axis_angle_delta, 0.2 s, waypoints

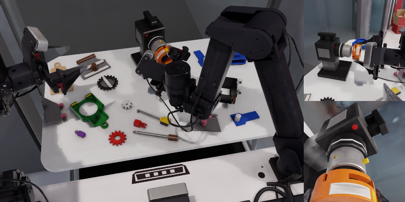R 387 -93 107, 99 -4 -13, 9 -48 87, 62. L 305 165 216, 44 -89 -9, -90 -44 1, 88. Camera -271 78 698, 64 -12 -76, -19 -98 0

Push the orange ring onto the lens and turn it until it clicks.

right position: 0.6 0.3 0.2; rotation: -0.21 -0.81 0.55 0.3; gripper: 5.0
left position: 0.1 0.0 -0.1; rotation: -0.18 -0.90 -0.41 0.3
